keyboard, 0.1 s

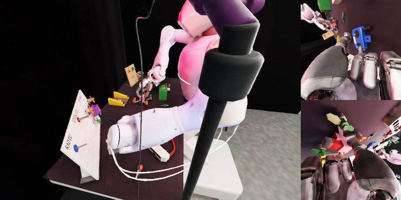R -60 549 869, -11 93 -34, 94 -1 -33, 27, tips -51 -71 199, -48 -107 199, -28 -74 101, -8 -76 93, 11 -84 84. L -121 511 442, 34 66 67, -76 61 -22, 41, tips -51 70 197, -49 121 196, -28 79 96, -7 80 91, 13 87 82. Camera 597, 0 55 83, 100 0 0

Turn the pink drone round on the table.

R> f1 x8 L> d1 f1 s1 k1 e1 x1
